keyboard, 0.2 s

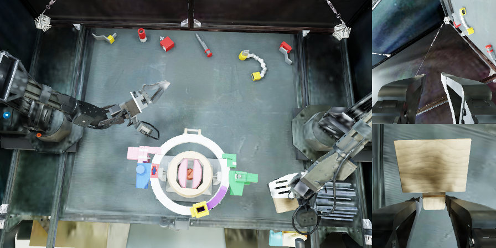R 308 936 56, 2 100 -3, -99 1 -17, 31. L -63 805 354, 88 2 47, -26 86 44, 22. Camera 1008, 0 96 27, 100 0 0

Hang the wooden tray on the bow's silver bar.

R> a2 r40 w11 k5 e12 l1 x31 L> w1
